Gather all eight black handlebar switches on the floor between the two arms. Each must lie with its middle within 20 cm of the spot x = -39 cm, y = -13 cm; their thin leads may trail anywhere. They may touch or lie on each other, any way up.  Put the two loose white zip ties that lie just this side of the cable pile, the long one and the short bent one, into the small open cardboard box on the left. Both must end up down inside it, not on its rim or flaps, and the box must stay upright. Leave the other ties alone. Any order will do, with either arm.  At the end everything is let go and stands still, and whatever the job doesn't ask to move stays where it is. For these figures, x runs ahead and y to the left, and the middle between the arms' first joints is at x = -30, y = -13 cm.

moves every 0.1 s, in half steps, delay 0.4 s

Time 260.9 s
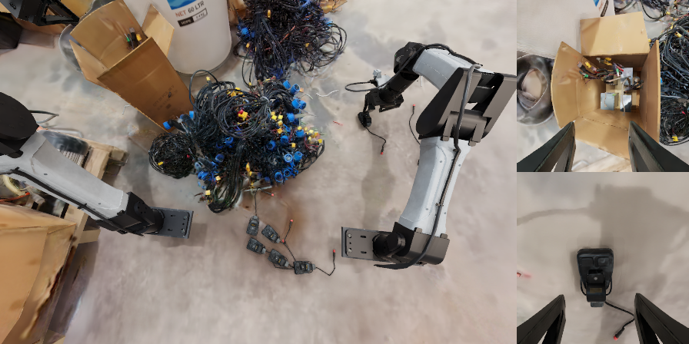C576 R610669351501600498600499510062 L394569358515584551568529433050

R490538503
R493538500
R494530509
R495526514506502498500
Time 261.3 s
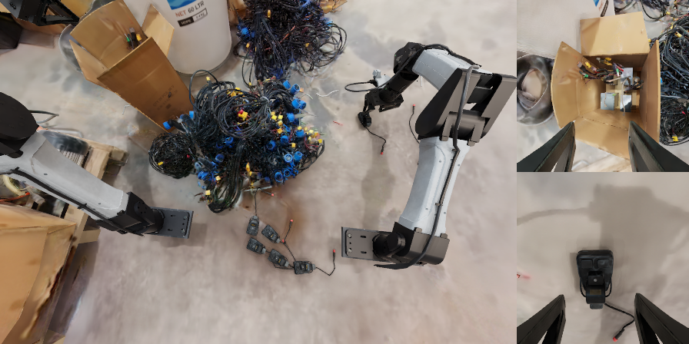C576 R610671352501600498600499510062 L394569358515584551568529433050

R494524509
R495518506
R493520500
R492524499
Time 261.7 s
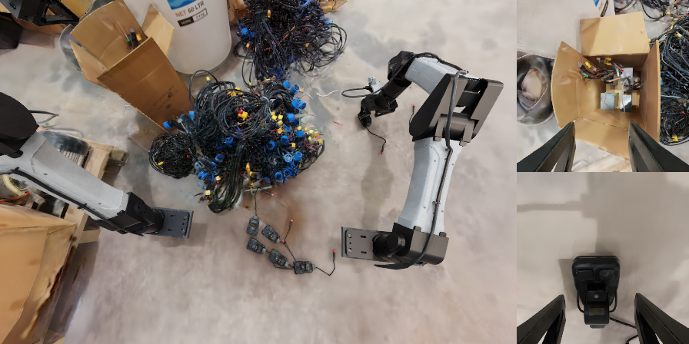C576 R610677351501600496600500510062 L394569358515584551568529433050

R493524500
R492522503
R493514508
R493508508
